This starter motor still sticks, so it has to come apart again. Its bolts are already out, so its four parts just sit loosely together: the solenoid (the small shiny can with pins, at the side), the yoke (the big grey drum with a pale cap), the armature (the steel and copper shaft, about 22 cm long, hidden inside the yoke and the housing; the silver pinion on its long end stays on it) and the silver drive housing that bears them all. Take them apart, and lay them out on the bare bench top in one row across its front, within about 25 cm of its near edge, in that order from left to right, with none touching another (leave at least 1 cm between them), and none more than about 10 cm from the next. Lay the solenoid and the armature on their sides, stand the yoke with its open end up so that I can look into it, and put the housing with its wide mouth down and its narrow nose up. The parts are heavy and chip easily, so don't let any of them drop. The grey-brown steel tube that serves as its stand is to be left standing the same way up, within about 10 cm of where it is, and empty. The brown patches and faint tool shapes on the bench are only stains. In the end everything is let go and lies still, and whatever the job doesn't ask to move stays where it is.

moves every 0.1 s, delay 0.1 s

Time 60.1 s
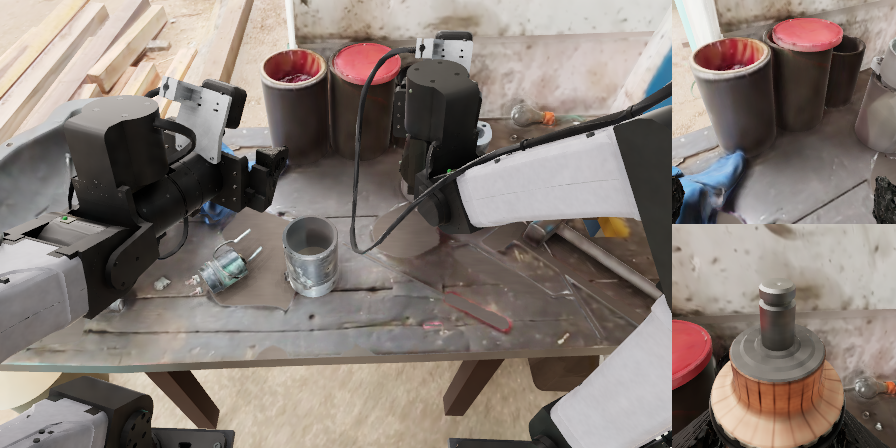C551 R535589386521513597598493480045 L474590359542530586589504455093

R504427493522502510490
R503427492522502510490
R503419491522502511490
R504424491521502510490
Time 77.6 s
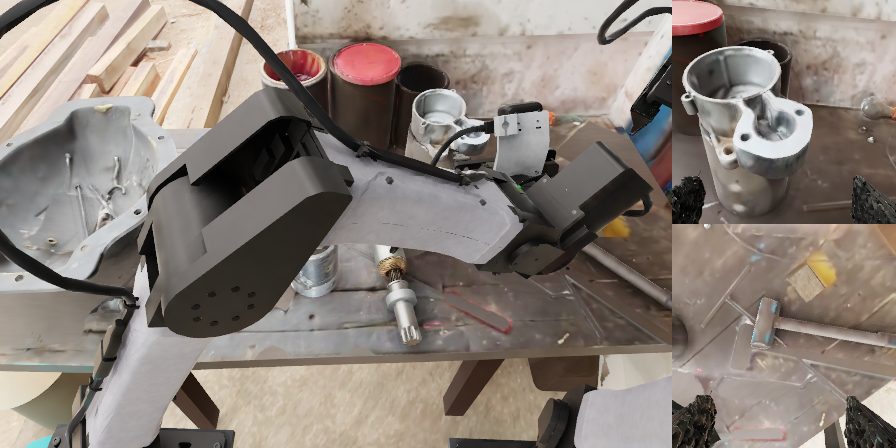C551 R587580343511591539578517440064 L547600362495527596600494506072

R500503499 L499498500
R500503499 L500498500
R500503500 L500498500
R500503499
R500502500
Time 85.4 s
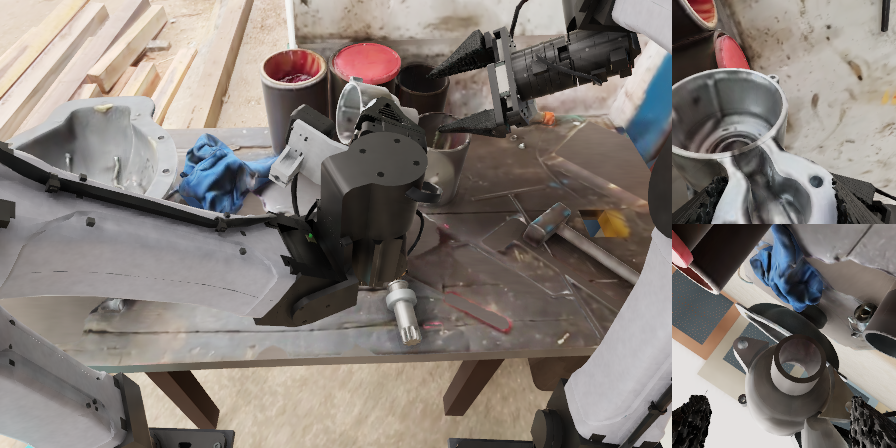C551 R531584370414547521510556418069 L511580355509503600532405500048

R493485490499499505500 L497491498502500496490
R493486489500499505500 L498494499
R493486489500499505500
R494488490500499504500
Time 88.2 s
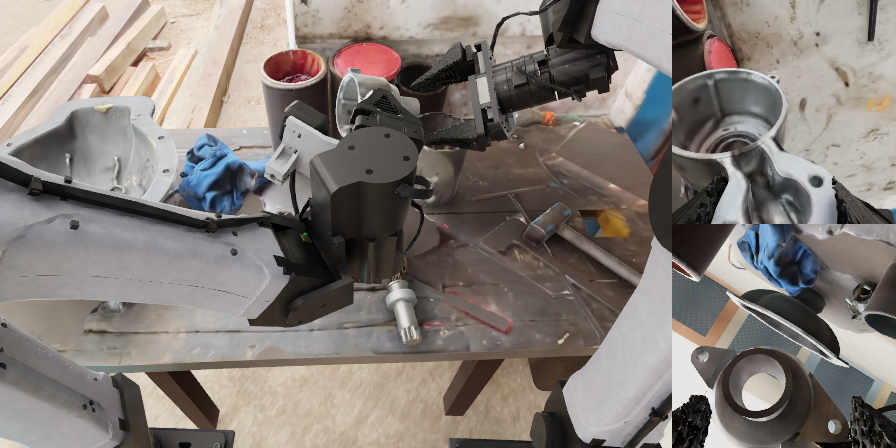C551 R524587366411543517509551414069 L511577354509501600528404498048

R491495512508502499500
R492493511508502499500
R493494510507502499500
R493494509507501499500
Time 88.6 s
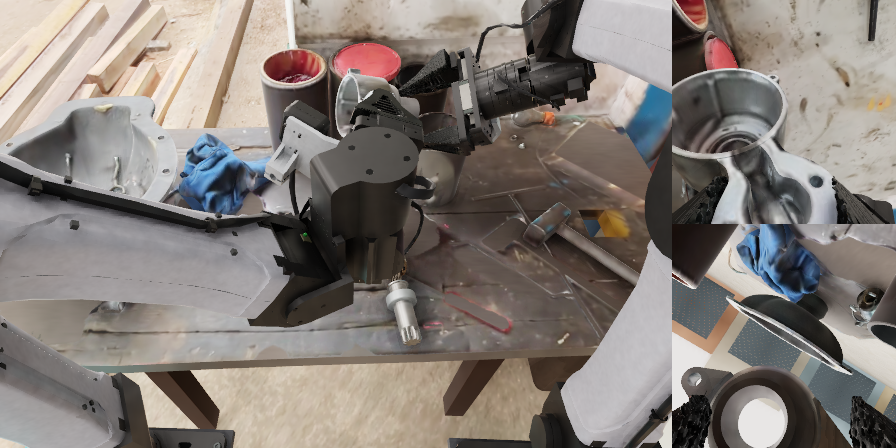C551 R521589367412544518508551415069 L511577354509501600528404499048

R492494509507501500500
R492495508507501500500
R494494507506501500500
R497492507506501499500
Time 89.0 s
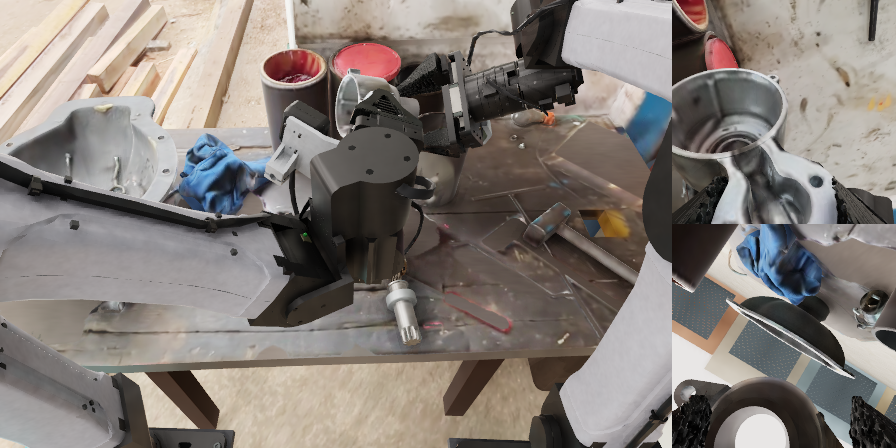C551 R518591368412544518508551415069 L511577354509501600529404499048

R498490506507500499500
R499490506507500499500
R499490506507500500500
R499490506507500500500
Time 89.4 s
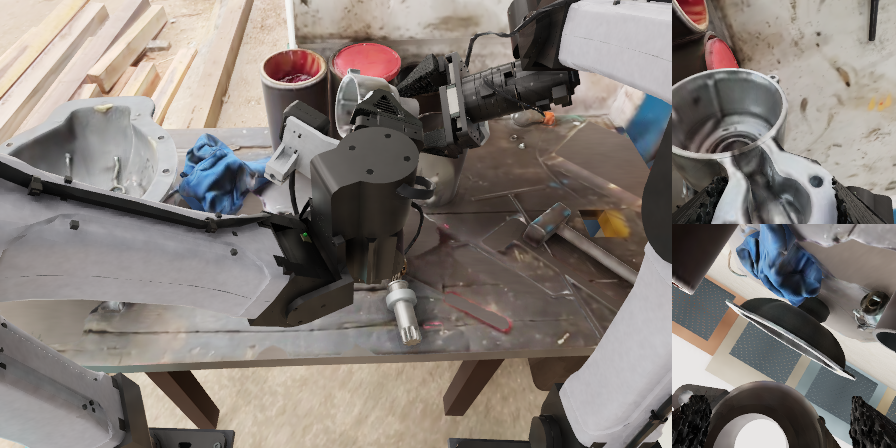C551 R518591368412544519508551414069 L511577354509501600529404499048

R499490505506500500500
R500491504505500500500
R500494503503500500500
R500497502502500500460
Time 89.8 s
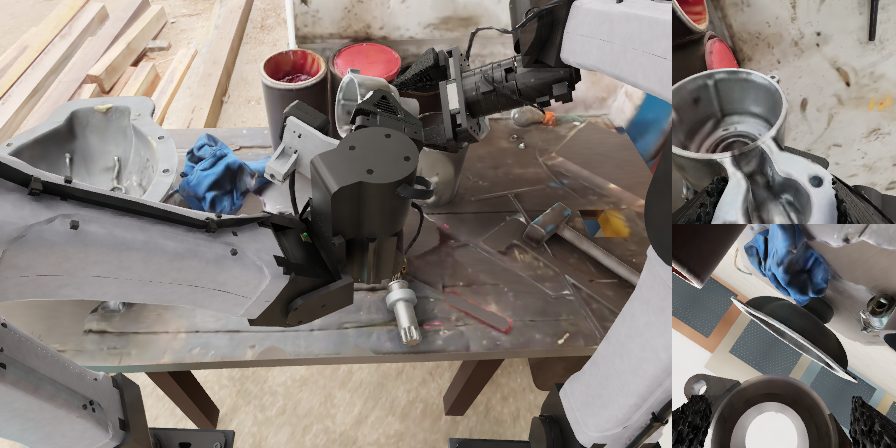C551 R518589369412543520508555417069 L511577354509501600529404499048

R500498502501500500460
R500498501500500500460
R500499500500500500460
R500498500500500500460
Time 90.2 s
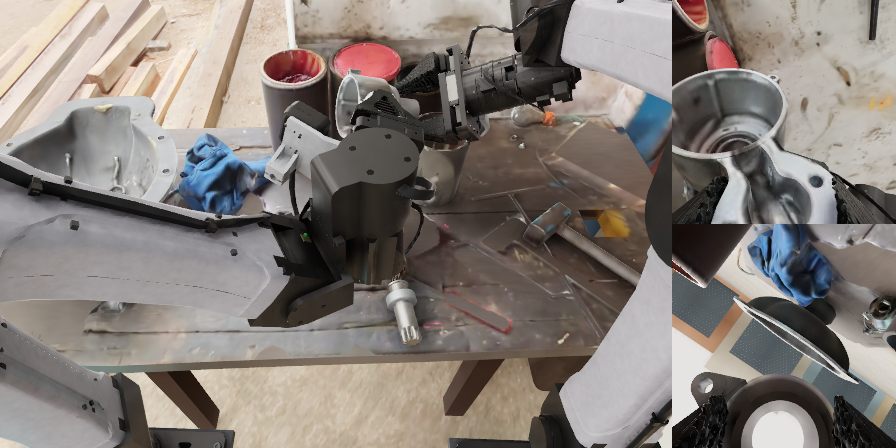C551 R518589370412543521507556417053 L511577354509501600529404499048

hold
hold
hold
hold
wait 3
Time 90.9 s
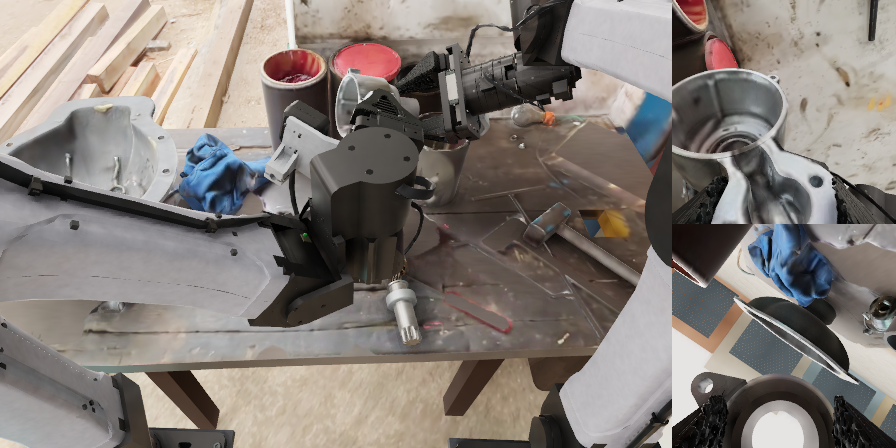C551 R518588370412543521508556418053 L511577354509501600529404499048

hold
L500500500500500500526
L500500500500500500526
L500500500500500500523
R499498499 L500505500498500503500
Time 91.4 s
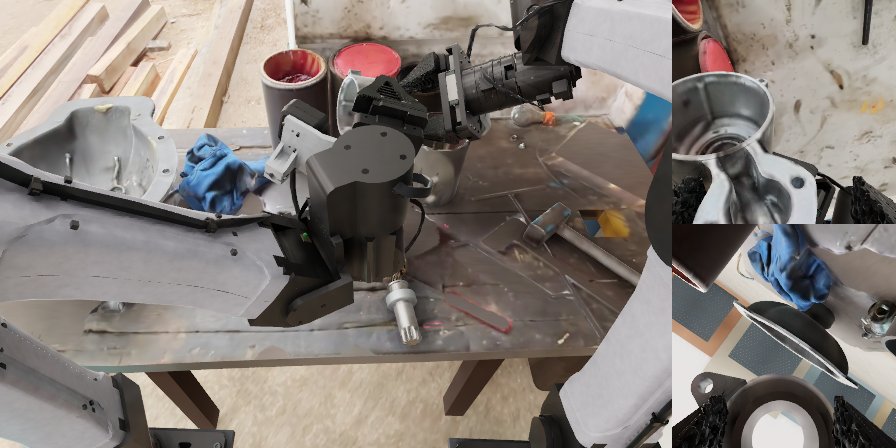C551 R518589370413545522508556417053 L511575354509499600525403497072

R498497498 L501507500498500504500
R498497498 L501507500498500504500
R498497498 L501507500498500504500
R498497498 L501506500498500504500
R498497498 L500505490498500503500
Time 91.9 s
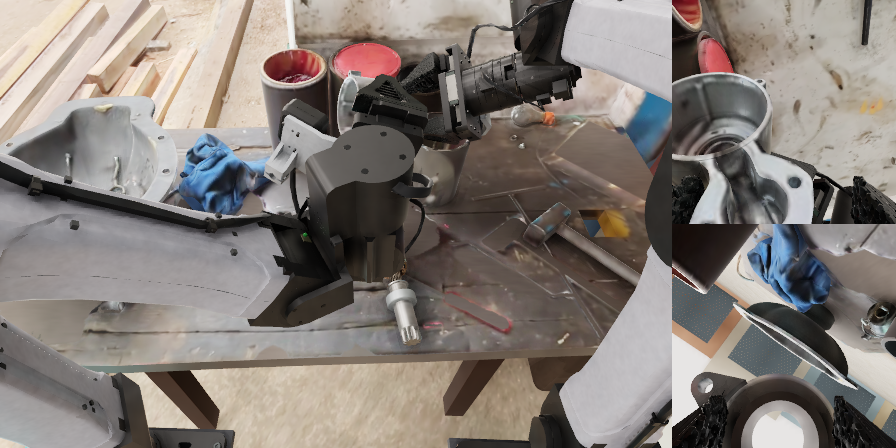C551 R518589370413545522508556417053 L511576354509500600526404497072

R499498498 L499503480
R499498499 L492501468499499501500
L481503462499496501500
L478509471498494502500
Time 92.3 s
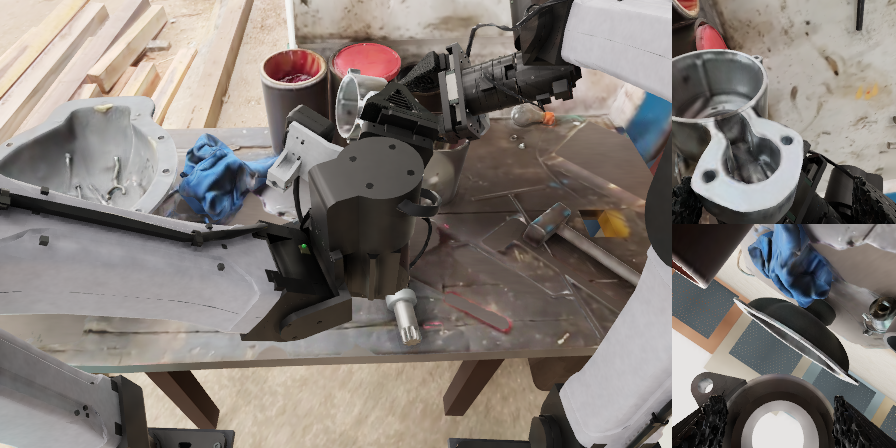C551 R518588370412543521508556418053 L512574347512500599527404497072

R504501500501500496490 L467512481497490503500
R508502500502500493490 L457515489496488505500
R510502500502500492490 L457516491496488505500
R515504500504500488490 L455515494496488505500
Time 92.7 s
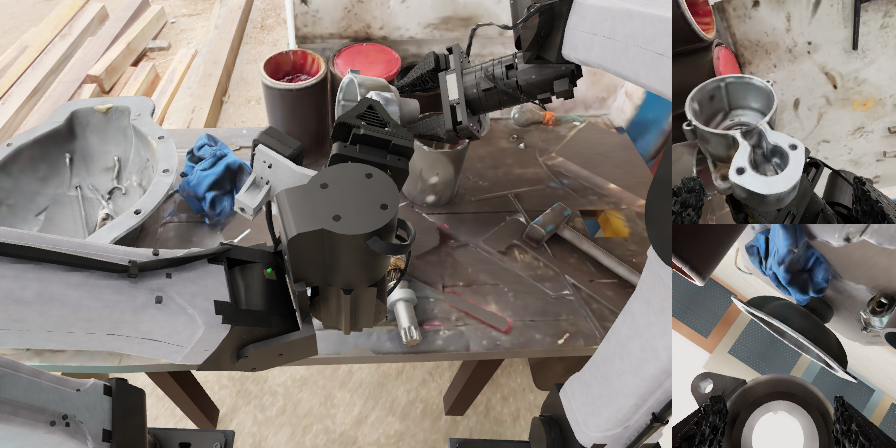C551 R518588369413544520509555417053 L504573341507501600526403499072

R521507500505500484490 L454517497495487506500
R527509499506501481490 L448520500494487508500
R524508500505501484490 L459519501495489508500
R526509498505501483490 L457520502495488508500
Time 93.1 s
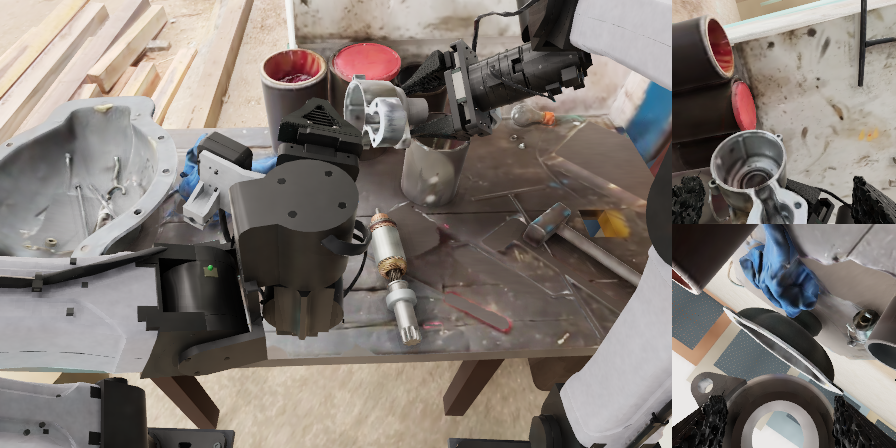C551 R521589369417552521515557419053 L492572340499504600525403504072

R529507497506501482490 L456522501494488509500
R533506496507501480490 L448521501494486509500
R528503497506501483490 L458518500495488508500
R529504497506500482490 L459519500495488509500
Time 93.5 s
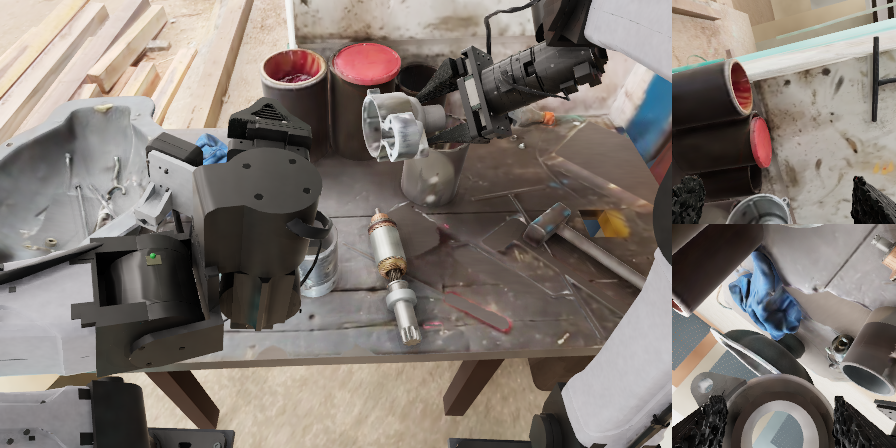C551 R527591368424561523522558421053 L480573340489507599526404510072

R530507496506500481490 L456521501494488509500
R535509495507500479490 L448519501494487508500
R530507496506500482490 L461517500495490507500
R531509494505500482490 L465518500494492508500
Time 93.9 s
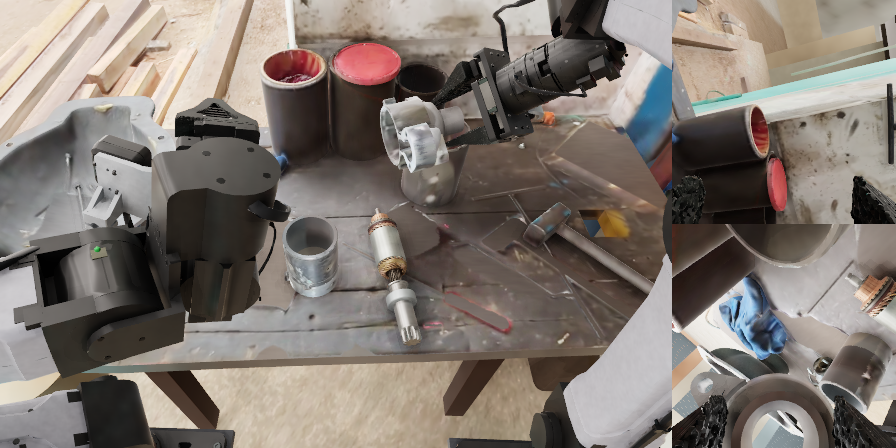C551 R533591367432569527530559425053 L466574341477509597526405515072

R532513492504500481490 L464520501493492508500
R536516491504500479490 L456520501492491508500
R531516491502501481490 L468517500493494507500
R531517490502501481490 L470517501492495508500
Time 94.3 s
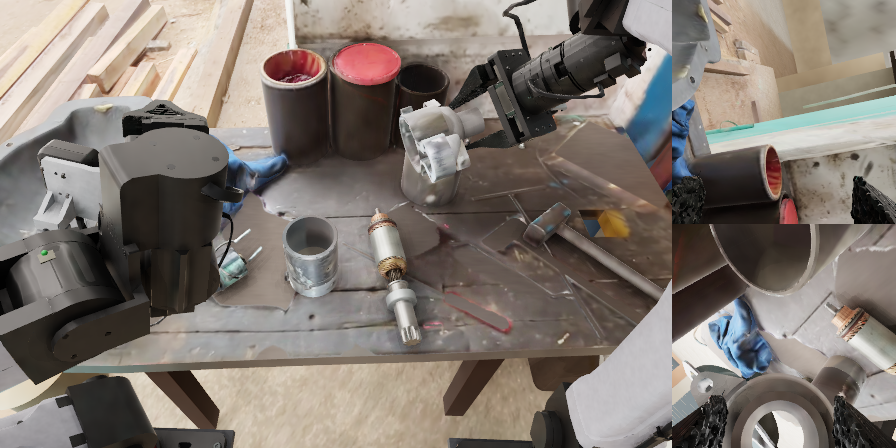C551 R539592366441575531537559428053 L453574341466511593524405520072

R532519490502500480490 L468519502491494509500
R536520489503501478490 L459520503490492510500
R532516493503501481490 L472518502491496509500
R532516494504501480490 L473516502491497508500
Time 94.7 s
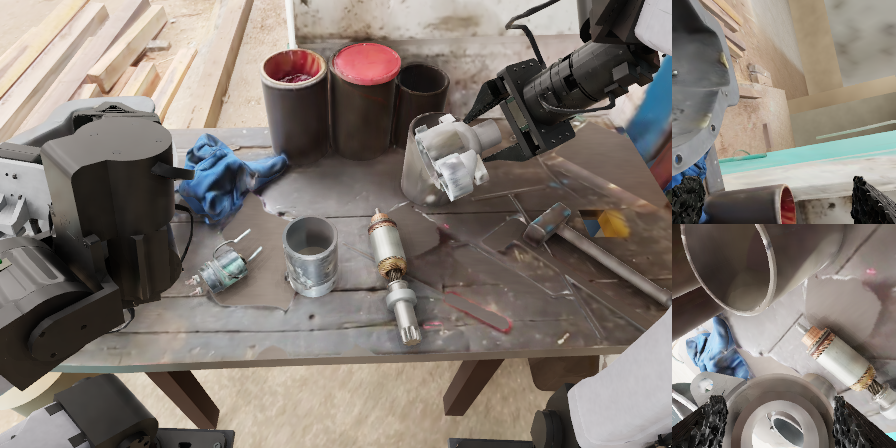C551 R545595362451581532544555429053 L441575341456513589524406526072

R532515497505500479490 L471516503491496507500
R535517496506501476490 L462518504490494507500
R532514499505501479490 L474517504491497506500
R535515499507501476490 L479515505492499505500
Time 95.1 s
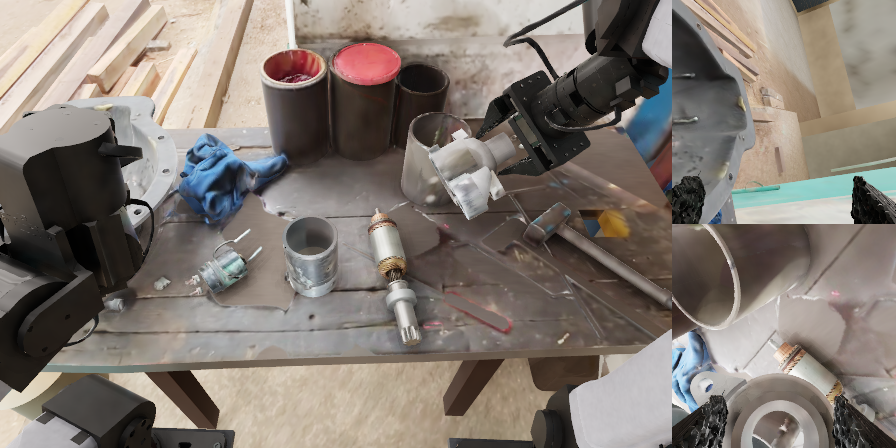C551 R549598359460586533552551431053 L428576341446515583523408532072

R538516498509501472490 L481514507493500505500
R540519496510502468490 L484513505494500504500
R539517496510502466490 L494510506496502503500
R534514501512502464490 L503507507498504502500
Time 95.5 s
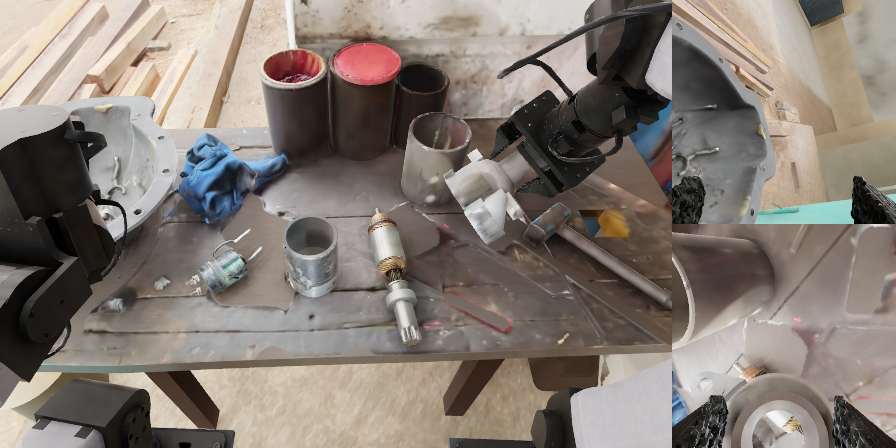C551 R555603355476589537560544433053 L420578340442518579524411538072

R529513503512501463490 L504507506498503502500
R523511504513501463490 L502506505499502502500
R521508506513503463490 L502506504
R516505508514504462490 L501506504
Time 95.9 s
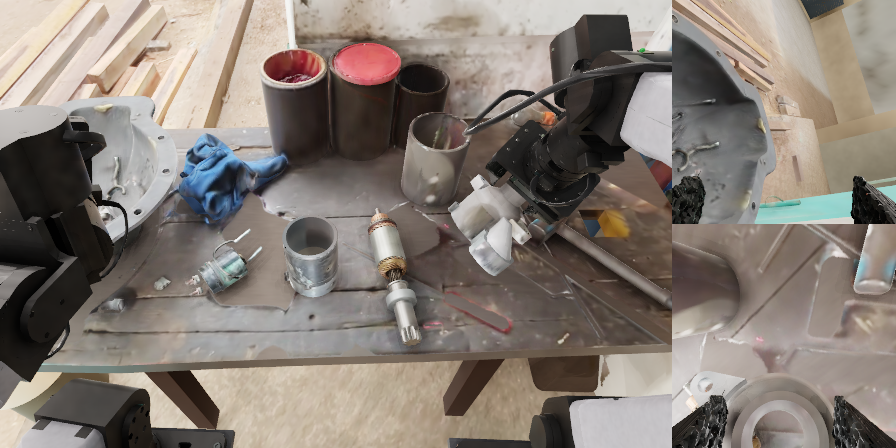C551 R556609351496590542572532439053 L421579341444519581526411539072

R511501509516506462490 L501503503
R504498510517508463490 L500501502
R500495510519510463490
R500495512519511467490
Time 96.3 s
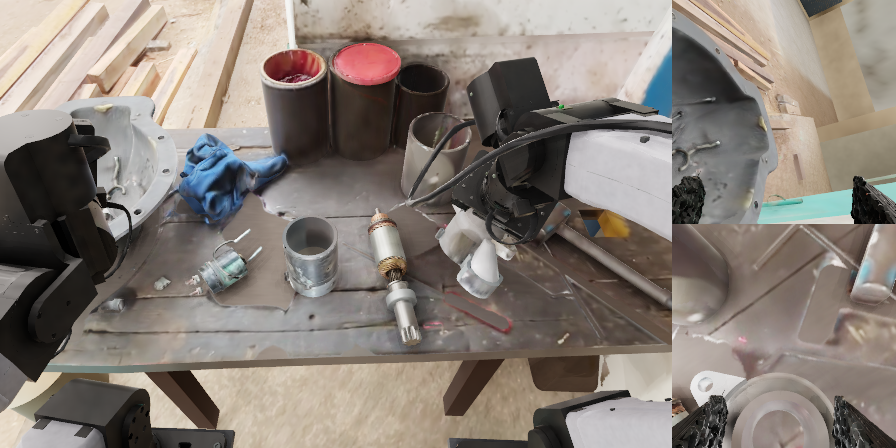C551 R549614348515586549584515448053 L422579342445518581527412538072

R502500512518512469490
R512510511515513475490
R519514510513513479490
R523507510512512484490
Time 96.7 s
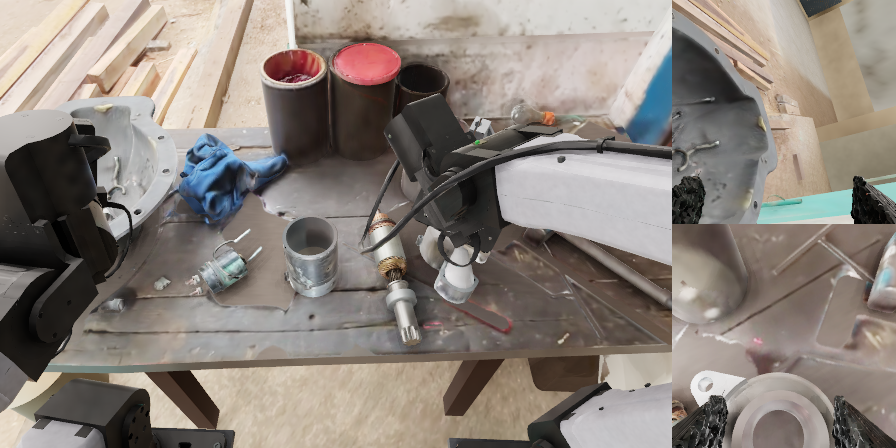C551 R542618349529578555586504449053 L422579342445518581527412538072

R522505510511510485490
R521504510511509487490
R520506509510508486490
R520506507508508486490
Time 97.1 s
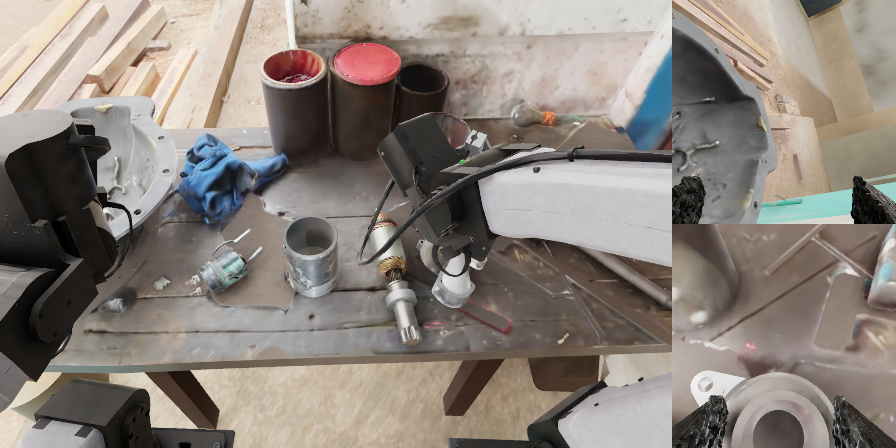C551 R543622350533576556584504446053 L422579342445518581527412538072

R520504507508507486490
R520503507509507487490
R520503506508507487490
R520505504507507487490
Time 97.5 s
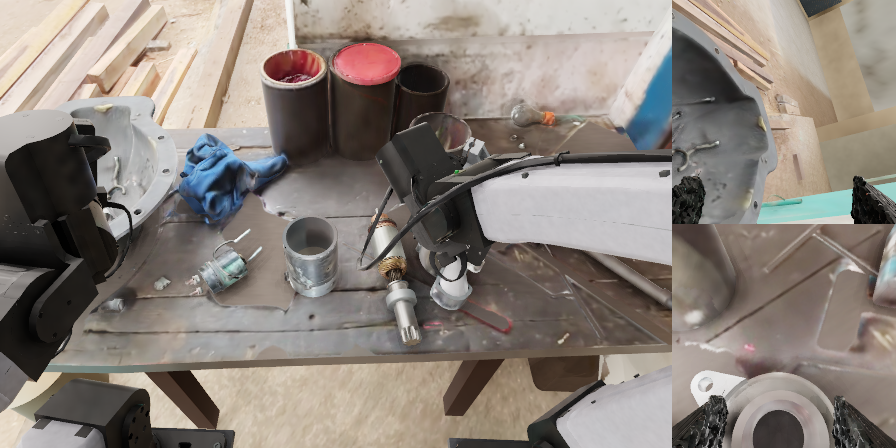C551 R543624351533575558583505445053 L422579342445518581527412538072

R520507503506506486490
R520507501505506487490
R520507500504506487490
R520507498502506487490
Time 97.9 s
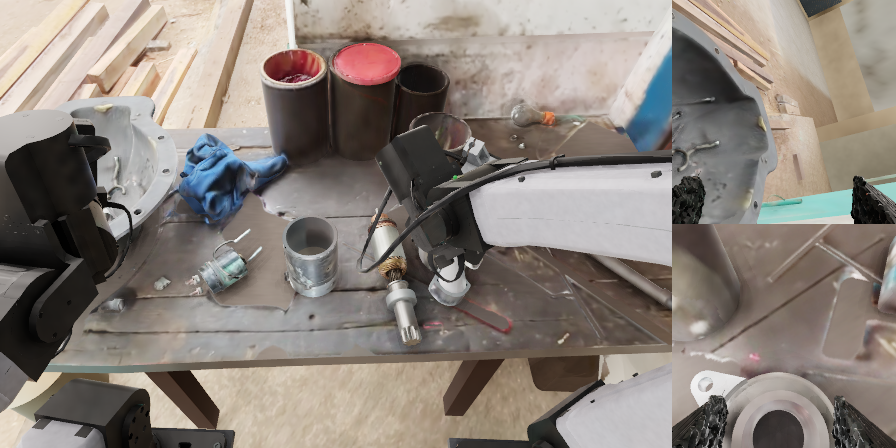C551 R543624352534573560583507445053 L422579342445518581527412538072

R520507498502506487490
R520507498502506487490
R520507497502506487490
R519507496501505488490
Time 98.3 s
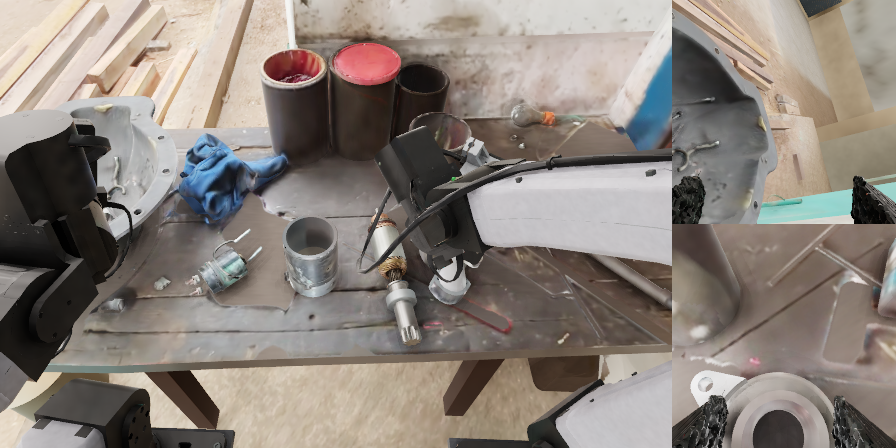C551 R544624353535571561583507444053 L422579342445518581527412538072

R517507494499504490490
R514506493497503491490
R511505492496502493490
R511505492496502494490
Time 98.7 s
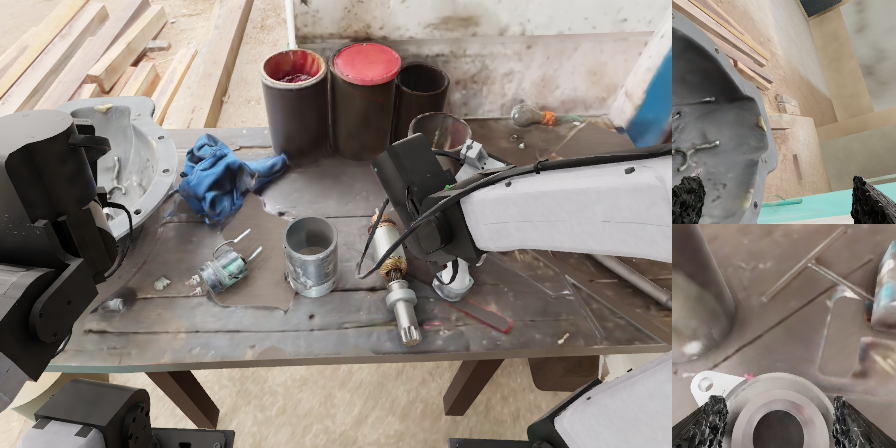C551 R545624354540566563582505442053 L422579342445518581527412538072

R510505492496502495490
R510505492496502495490
R506500495497501497490
R502495498499500499490
R502496498499500499521
R502496498499500499521
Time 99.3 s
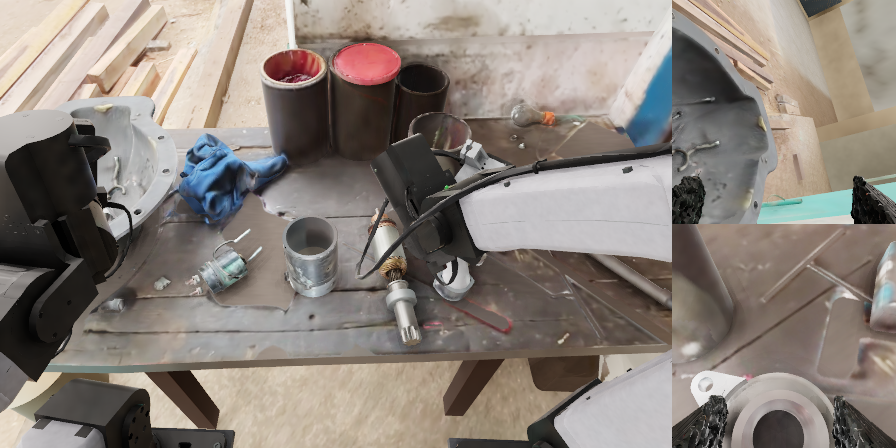C551 R545624354541566563582505442054 L422579342445518581527412538072

R503496498499500499519
R503495499
R504494499
R504494499
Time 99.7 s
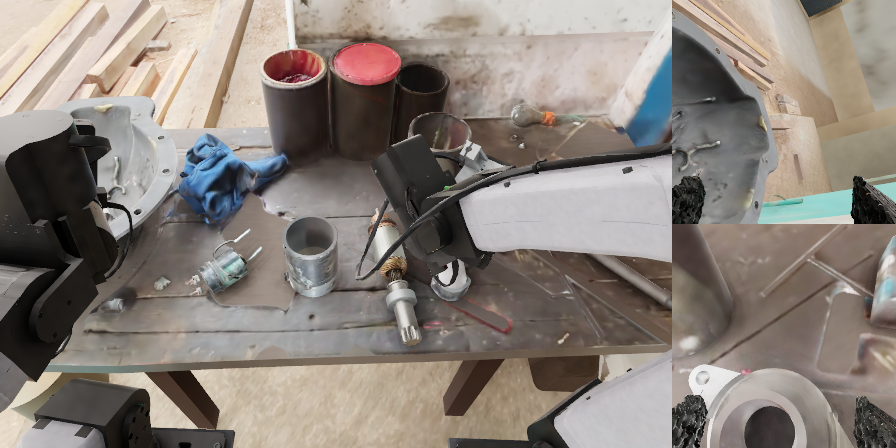C551 R545625353540567562582504443073 L422580342445519581527412539072

R503493500
R502493502
R499488499
R496483496
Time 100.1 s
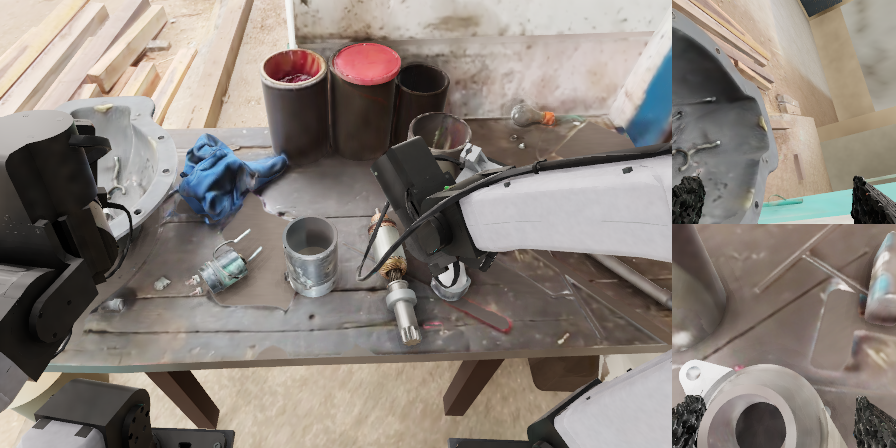C551 R546625353541568561582502443073 L422580342445519581527412539072

R491472490
R487464485503501500500
R485457483503502500500
R487455481502503499500
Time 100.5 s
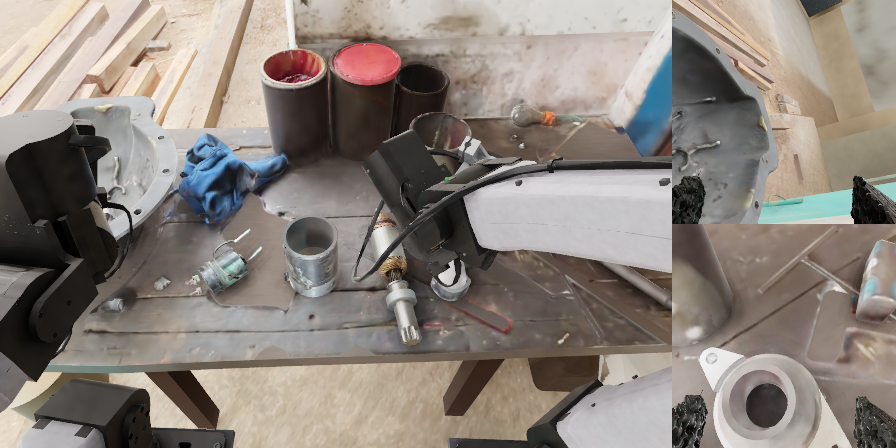C551 R543619349540568562583503444073 L422580342445519581527412539072

R492453482501503499500
R495452481500503498500
R499458484500503498500
R501465486501502498500
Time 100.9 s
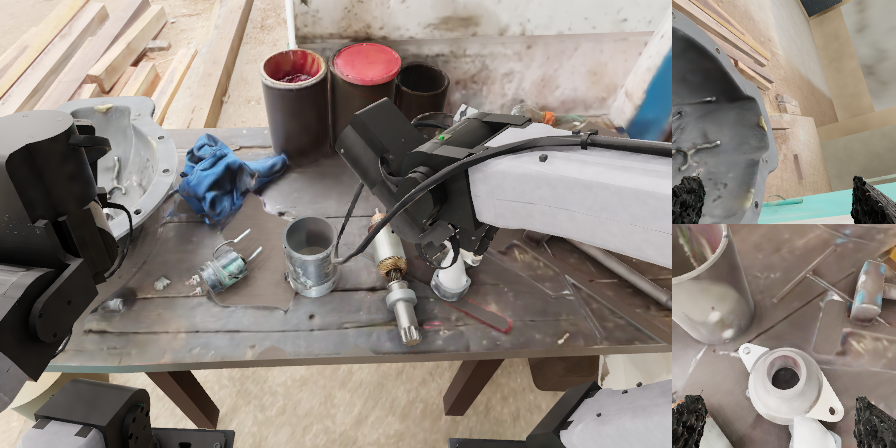C551 R538605346539568562582505443073 L422580342445519581527412539072

R503480490500502497500
R504488493
R501492497
R499492499
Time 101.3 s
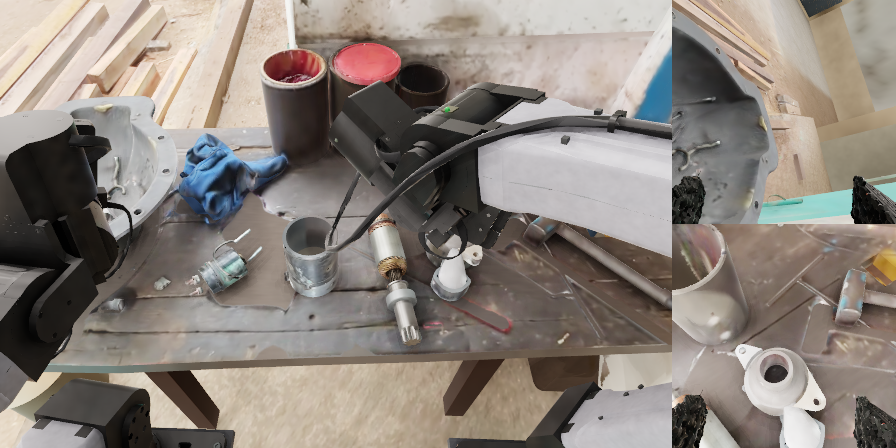C551 R539600343541568561581502442073 L422580342445519581527412539072

R498492500
R498492501503500500500
R498493501
R499496501
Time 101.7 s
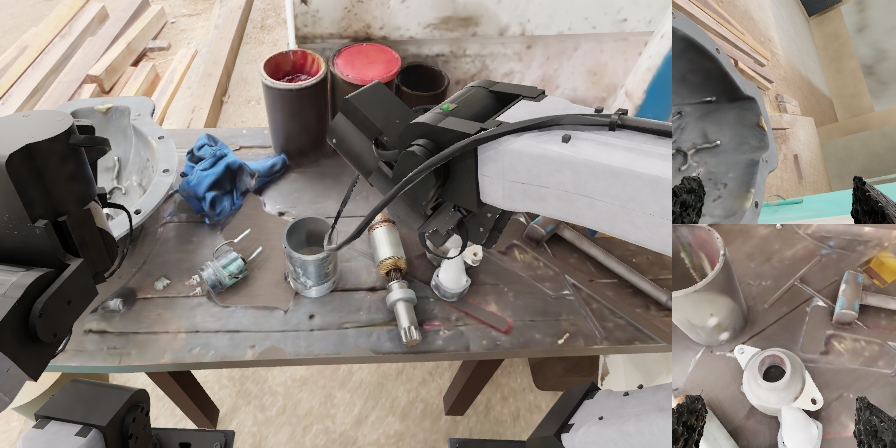C551 R539599343542567561581502442073 L422580342445519581527412539072

R499497500
hold
hold
hold
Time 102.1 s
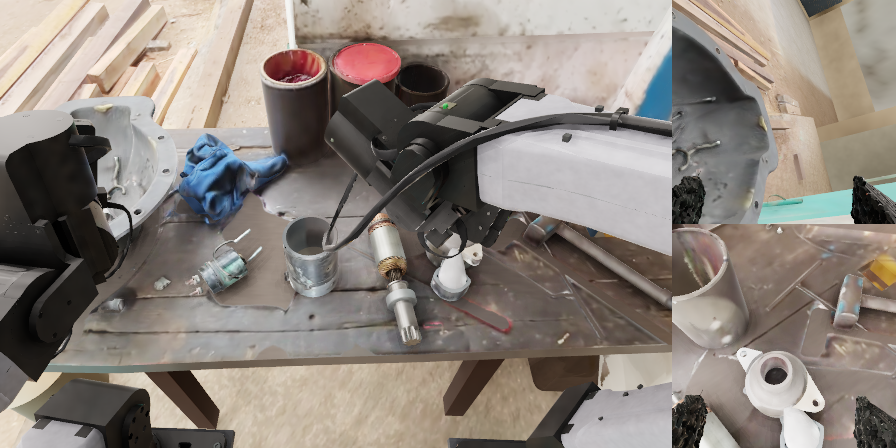C551 R538598343542566562581503442073 L422580342445519581527412539072

hold
hold
hold
hold
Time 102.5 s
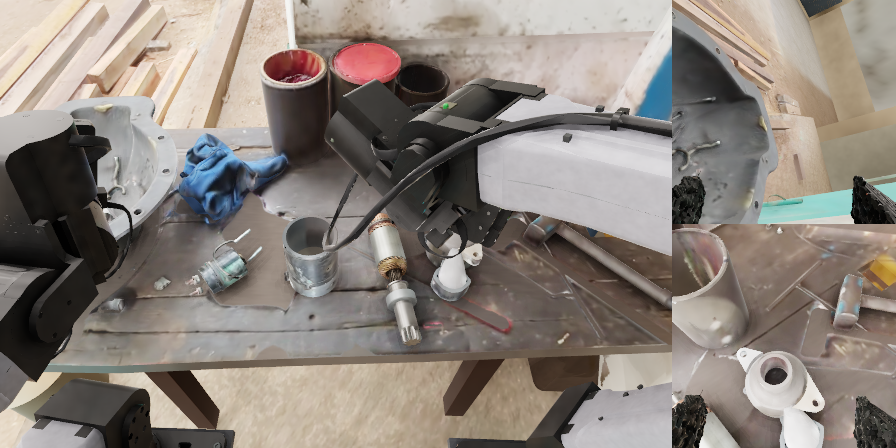C551 R538598343542566562581503442073 L422580342445519581527412539072

hold
hold
hold
hold
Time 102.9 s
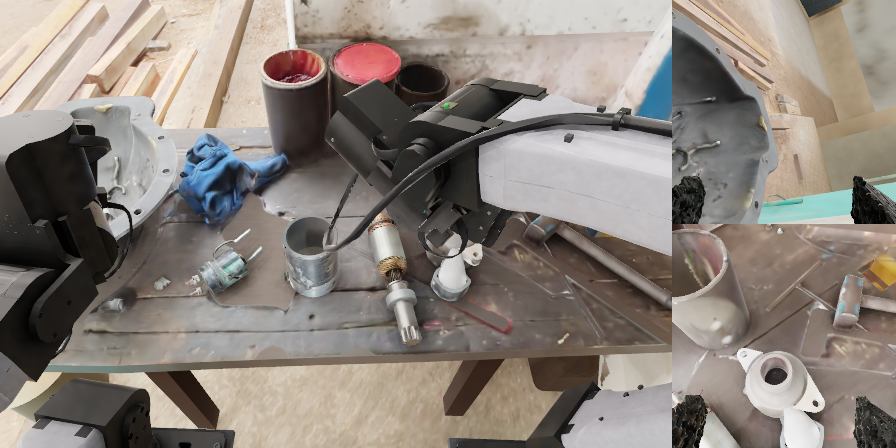C551 R538598343542566562581503442073 L422580342445519581527412539072

hold
hold
hold
hold
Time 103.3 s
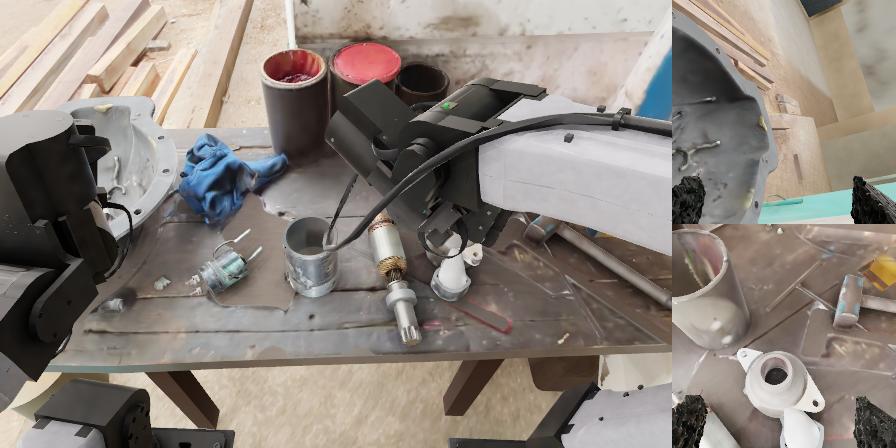C551 R538598343542566562581503442073 L422580342445519581527412539072

done
